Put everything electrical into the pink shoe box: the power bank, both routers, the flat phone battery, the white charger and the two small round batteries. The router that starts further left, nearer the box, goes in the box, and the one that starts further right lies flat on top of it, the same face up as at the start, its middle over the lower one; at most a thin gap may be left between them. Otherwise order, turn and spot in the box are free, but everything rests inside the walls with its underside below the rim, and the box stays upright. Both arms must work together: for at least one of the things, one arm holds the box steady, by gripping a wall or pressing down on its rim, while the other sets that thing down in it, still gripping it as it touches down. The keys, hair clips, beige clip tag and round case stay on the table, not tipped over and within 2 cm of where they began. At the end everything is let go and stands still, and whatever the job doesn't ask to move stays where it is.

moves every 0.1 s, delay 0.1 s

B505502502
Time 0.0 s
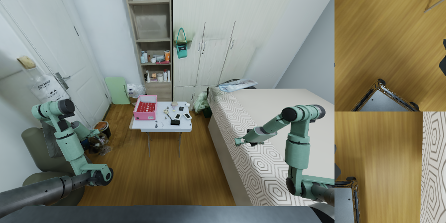C542 R615654345502597523600499498076e632634285 L384651347499597525576485563077e412634296 E500541

R498499501 L497499500 B509504503
R498500501 L497499500 B514506504
B517508505
B518509505
B518510506
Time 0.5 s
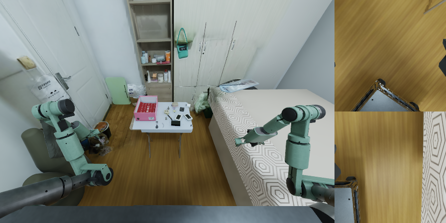C541 R615653346502597523600499498076e632633285 L384650349499597525576485563077e412633297 E500541

B518510506
B518510506
B518509506
B518509506
B518509506
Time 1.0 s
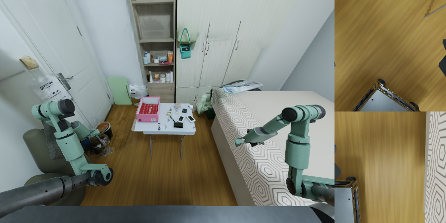C542 R617658348501597523600499500076e636637288 L386654347498597525575485565077e415637295 E500541

B518509505
B518509505
B518509506
B518509506
B518509506
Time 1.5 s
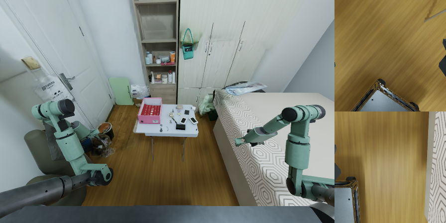C541 R614653348502597523600499498076e631632288 L383649352499597525576485563077e411632300 E500541

B518510506
B518510506
B518510506
B518509505
B518509505
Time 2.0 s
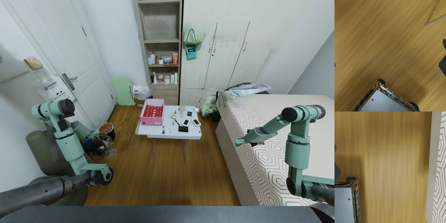C541 R614654346502597523600499498076e631633286 L383650349499597525576485563077e411633298 E500541

B518509506
B518509506
B518509506
B518509506
B518509506
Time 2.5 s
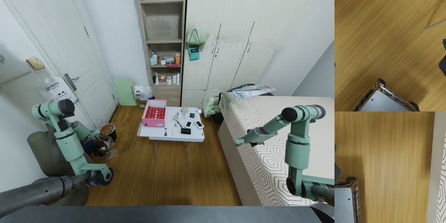C541 R615652346502597523600499496076e631631285 L384648352499597525577485562077e411631300 E500541

B518509506
B518509505
B518510505
B518510505
B518510506
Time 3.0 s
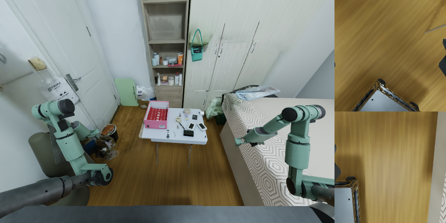C542 R612656347502597523600499498076e629635287 L380652350499597525576485563077e409635299 E500541

B518509506
B518509506
B518509506
B518509506
B518509506
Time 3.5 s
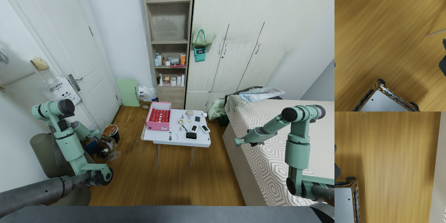C541 R615656352501597523600499499076e633635291 L383652351498597525575485564077e413635300 E500541

B518509506
B518509505
B518509505
B518509505
B518509506
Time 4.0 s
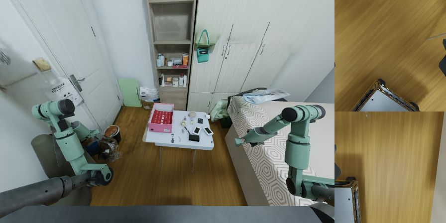C541 R612652352502597523600499498076e630632292 L381649354498597525576485564077e410632302 E500541

B518509506
B518510506
B518510506
B518510506
B518509505
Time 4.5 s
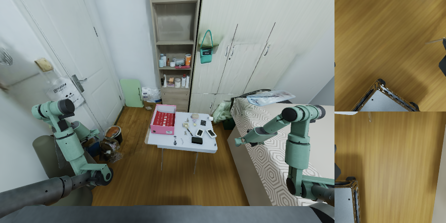C541 R615654347502597523600499498076e633633286 L384650350499597525576485563077e413633298 E500541

B518509506
B518509506
B518509505
B518509506
B518509506
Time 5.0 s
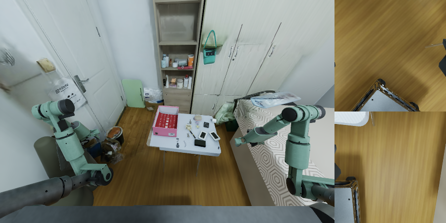C541 R616655348502597523600499498076e633634287 L385651351499597525576485563077e413634299 E500541

B518509505
B518509506
B518509506
B518509506
B518509506
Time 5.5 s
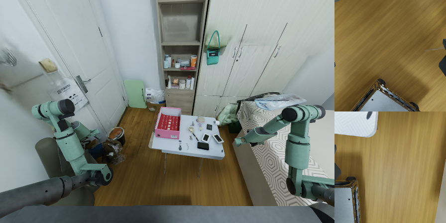C542 R615658346502597523600499499076e633637286 L384654347498597525575485564077e413637296 E500541

B518509506
B518509505
B518509505
B518509506
B518509506
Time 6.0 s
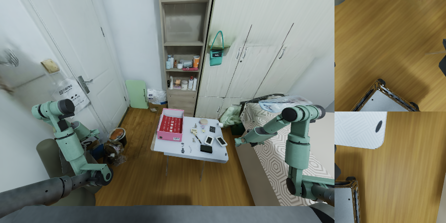C541 R616654350502597523600499498076e634633290 L385650351498597525575485564077e413633300 E500541

B518509506
B518509506
B518509506
B518509505
B518509505
